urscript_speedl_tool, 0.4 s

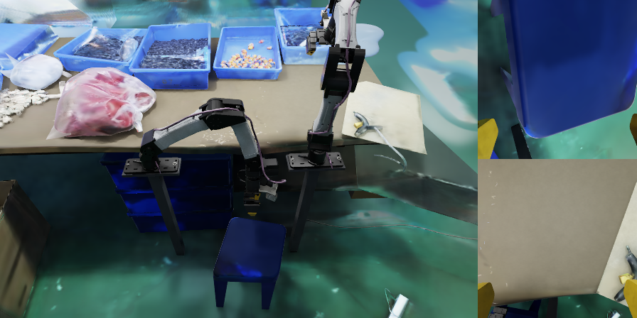R 313 511 1042, -2 89 46, 100 1 3, 94. L 48 1019 699, 3 89 -46, -12 -46 -88, 94. Camera 1520, -1 72 69, 100 1 0

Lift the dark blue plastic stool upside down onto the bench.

speedl(in_tool([0.000, 0.000, 0.000, 0.00, 0.00, 0.00]), a=5) # right
rq_move(0) # right
speedl(in_tool([0.020, -0.013, 0.019, -0.02, 0.05, 0.04]), a=5) # left
rq_move(0) # left
